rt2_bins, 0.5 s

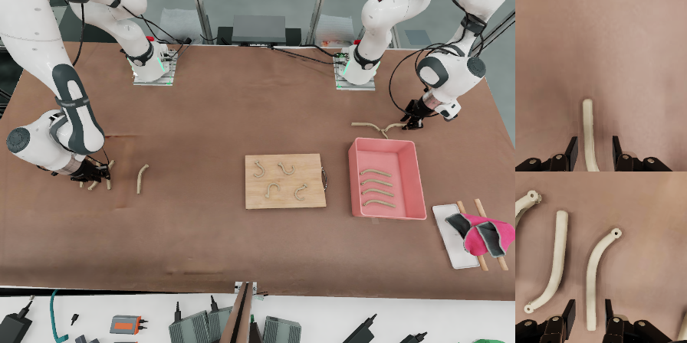R 580 -616 41, 0 0 -100, -32 95 -1, 35. L 294 701 31, 0 0 -100, 100 -6 0, 41. Camera 839 27 932, -32 0 -95, -1 100 0

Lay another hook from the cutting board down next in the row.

0 128 128 128 128 128 128 153 154 87 160 128 129 78 135
